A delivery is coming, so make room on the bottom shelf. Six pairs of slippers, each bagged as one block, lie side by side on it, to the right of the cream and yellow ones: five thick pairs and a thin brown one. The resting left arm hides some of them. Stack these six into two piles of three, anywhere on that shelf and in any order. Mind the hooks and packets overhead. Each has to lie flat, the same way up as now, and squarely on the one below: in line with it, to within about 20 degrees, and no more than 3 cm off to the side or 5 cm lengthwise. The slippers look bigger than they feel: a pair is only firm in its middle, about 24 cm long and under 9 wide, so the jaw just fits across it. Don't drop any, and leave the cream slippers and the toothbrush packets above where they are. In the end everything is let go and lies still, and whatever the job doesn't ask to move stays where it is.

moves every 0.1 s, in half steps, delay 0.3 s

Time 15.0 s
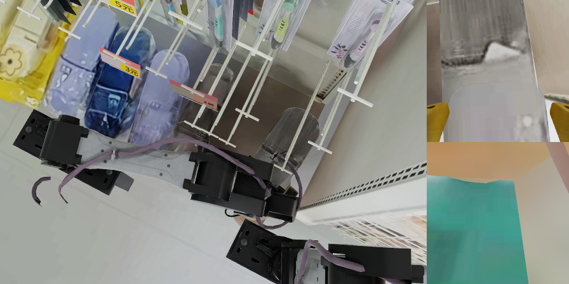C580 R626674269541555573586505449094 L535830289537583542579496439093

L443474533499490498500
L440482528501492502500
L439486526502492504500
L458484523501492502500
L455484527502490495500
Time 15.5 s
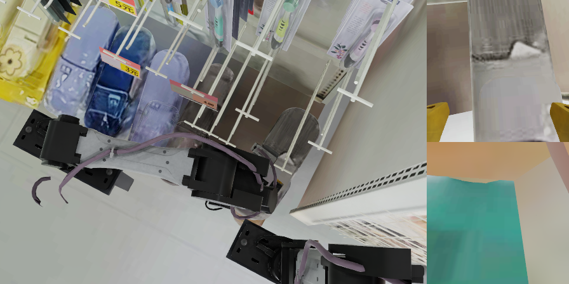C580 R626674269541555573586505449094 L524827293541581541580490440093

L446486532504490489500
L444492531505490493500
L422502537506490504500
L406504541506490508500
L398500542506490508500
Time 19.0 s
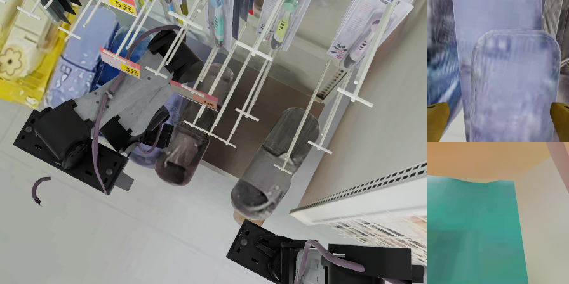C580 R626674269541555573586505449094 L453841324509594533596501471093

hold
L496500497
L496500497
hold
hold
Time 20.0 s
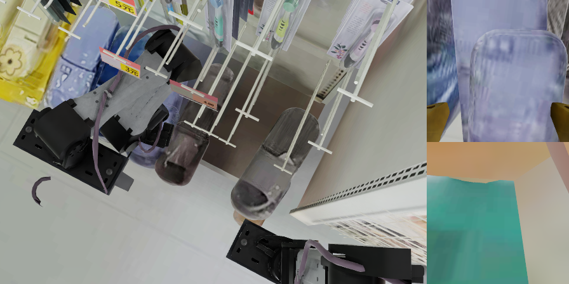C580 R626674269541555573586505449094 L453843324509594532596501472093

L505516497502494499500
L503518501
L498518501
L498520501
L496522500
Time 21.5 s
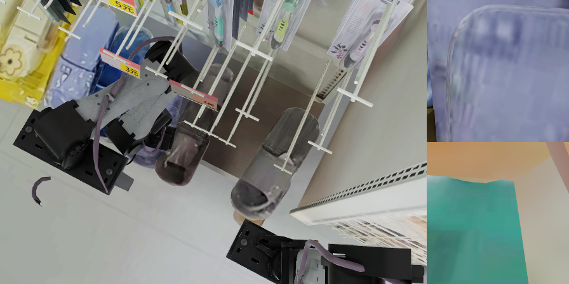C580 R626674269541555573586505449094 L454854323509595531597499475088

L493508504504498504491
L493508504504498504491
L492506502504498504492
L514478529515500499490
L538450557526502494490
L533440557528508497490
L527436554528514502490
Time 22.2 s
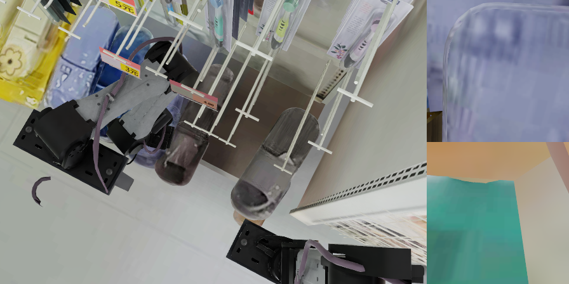C580 R626674269541555573586505449094 L454854323510595530597498475077

L515442544528516506490
L503446532525516510490
L496442522524514512490
L497434521524512512490
L500422513521508514490
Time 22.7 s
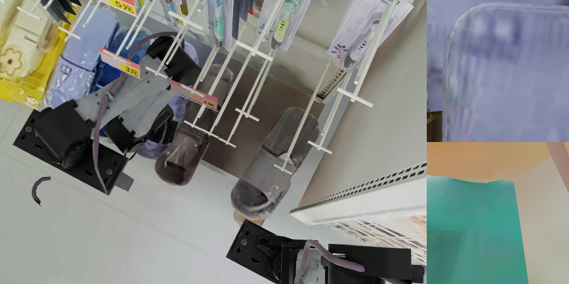C580 R626674269541555573586505449094 L457847328514591538595499468077

L502416504514504515490
L512410496511496508490
L519406493509488500490
L535416485508486489490
L546426477507488483490
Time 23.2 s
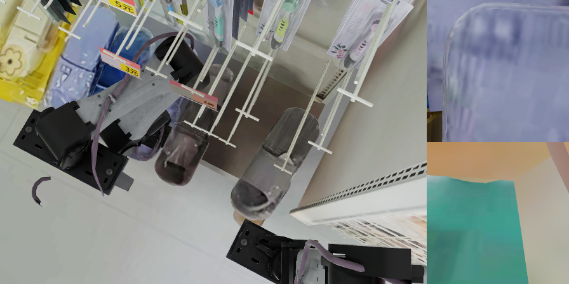C580 R626674269541555573586505449094 L454835324509591540590509458077

L552450469506494481490
L550466466506496481490
L550478466507500483490
L551480463507502483490
L555482463509506487490
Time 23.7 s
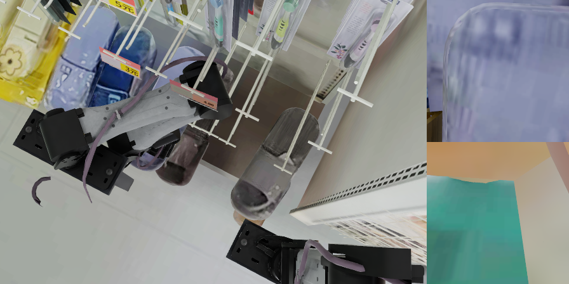C580 R626674269541555573586505449094 L460824315514592536589504454077

L562484459511510486490
L576480459512512487490
L591474458513514487490
L604460463513512482490
L612452464514512479490
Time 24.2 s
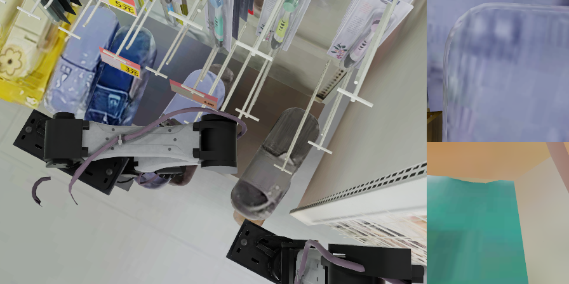C580 R626674269541555573586505449094 L465824303518593530582503443077

L609448467516510478490
L583458483515506481490
L585458482514506479490
L586456479513506482490
L601448469513512482490
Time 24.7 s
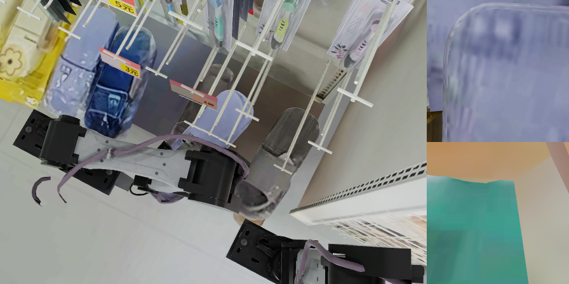C580 R626674269541555573586505449094 L478820294522593529573503432077

L596454476512508478490
L601454478512508478490
L596458481512510483490
L590458483512510485490
L598460482510508484490
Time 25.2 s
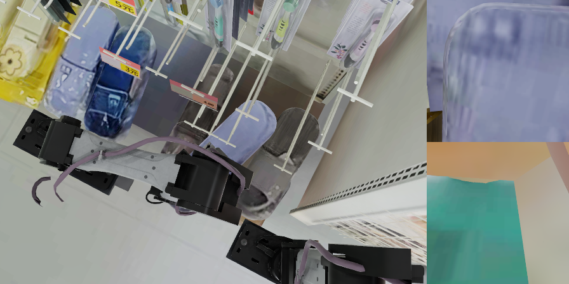C580 R626674269541555573586505449094 L489816288526592528569502428076

L597462483508506485490
L589464486506504486490
L577464488504504487490
L570472492504500485490
L566478498502498486490
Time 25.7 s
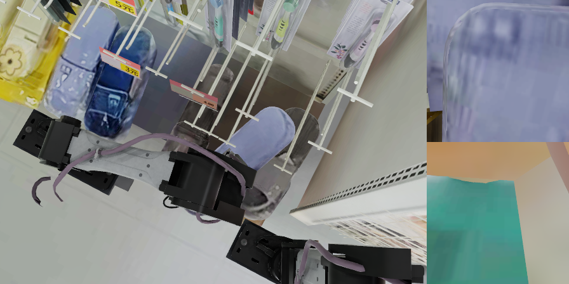C580 R626674269541555573586505449094 L499814285525593528565505424076

L562482502503496487490
L555484506504496489490
L550488506505496488490
L547490505504496489490
L543492505504498491490
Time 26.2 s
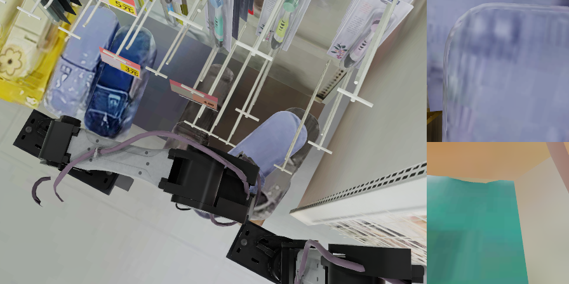C580 R626674269541555573586505449094 L505814284525593526564504423076

L533492508507498492490
L524492508507498492490
L521492510507498492490
L521492510507498492490
L519492511507498492490
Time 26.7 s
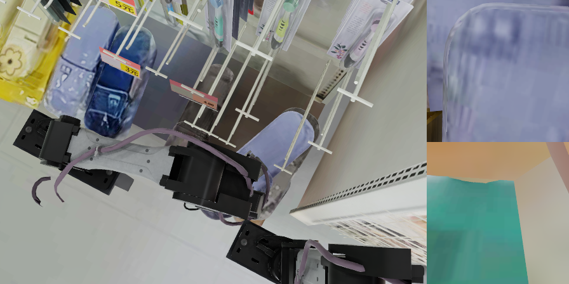C580 R626674269541555573586505449094 L509814283526593525565502424076

L521492510507496492490
L518492509508496494490
L515494508508498494490
L510496506506498495490
L503498505
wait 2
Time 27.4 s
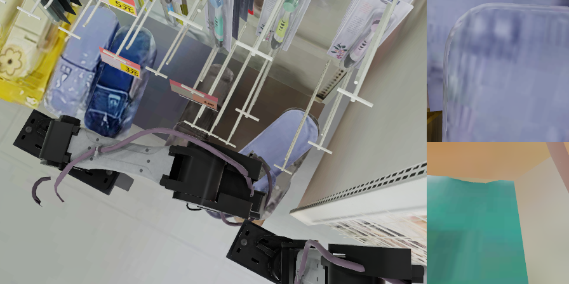C580 R626674269541555573586505449094 L511813284528592526565502424076

hold
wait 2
L495516503497498513490
L490532507495494525490
L518532509492488520490
L549522504488484506490
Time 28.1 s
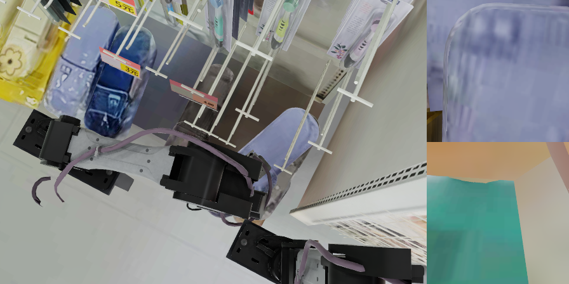C580 R626674269541555573586505449094 L512813285528592528565503424076

L570512496488484495490
L571512489488488490490
L536524491491492496490
L504536496494494501490
L473538496492496511490
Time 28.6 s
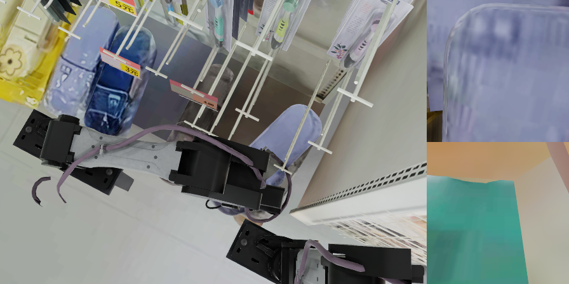C580 R626674269541555573586505449094 L519818286520594529570507429076

L457538495490496516490
L459530494490498516519
L462528495489498514519
L463526494489500514512
L471520492490500512500
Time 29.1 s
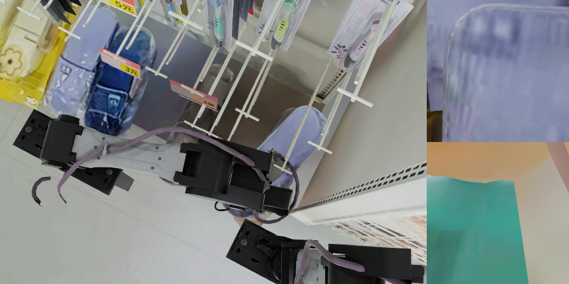C580 R626674269541555573586505449094 L523821285522594528572504430079

L475516490489500510500
L477516489489500510500
L502494486487500502500
L529472486490500494500
L522466469484498490500
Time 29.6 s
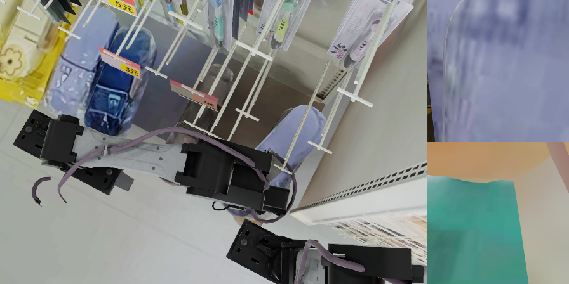C580 R626674269541555573586505449094 L520823286519594528572506430093

L512462453478496488500
L500458442474496488500
L492458439475498490500
L494462445480500492500
L505468457486502494500
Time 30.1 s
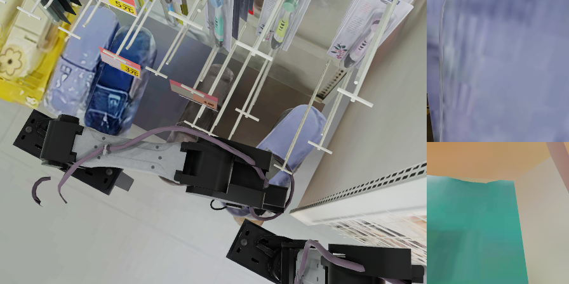C580 R626674269541555573586505449094 L519822283518596521573501432093

L518472469489502492500
L520472474494502492500
L521472476494502492500
L520472478494502492500
L520472478494502492500
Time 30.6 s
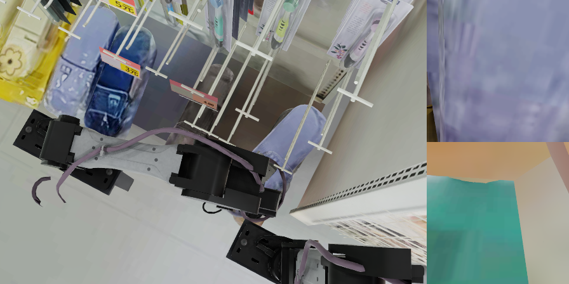C580 R626674269541555573586505449094 L515820279518597514574496433093

L520476481496502493500
L512486487
L500496496
L496502500
hold
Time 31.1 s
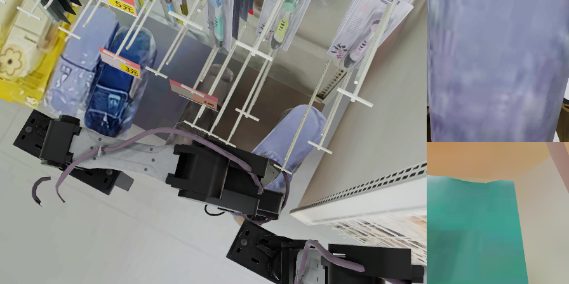C580 R626674269541555573586505449094 L518817276522597512573492433093

hold
hold
L490488498494504501500
L481476494487510505500
L475466508489508501500
L479462520494506492500
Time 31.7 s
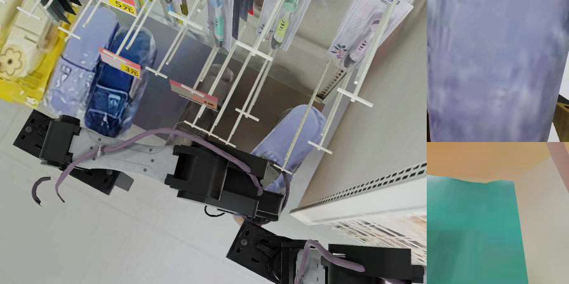C580 R626674269541555573586505449094 L517817276522597511573491433093

L457486535504500496500
L432510539513498503500
L429522536517498507500
L428530548521492503500
L424540558527486500500
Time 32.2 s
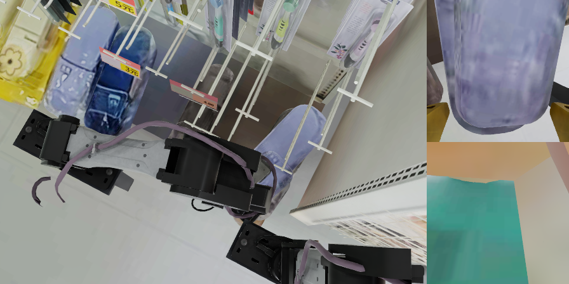C580 R626674269541555573586505449094 L511811276525597506571486431093

L414548561529482503500
L411552567530480507500
L415550572531478504500
L418548577530478503500
L429536563525482505500
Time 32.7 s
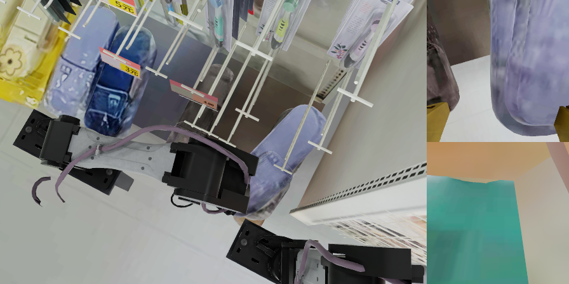C580 R626674269541555573586505449094 L501815283528595516575489434093

L429536567527480504500
L435538575528478502500
L428544584530474501500
L428546588531472500500
L437546588532472497500
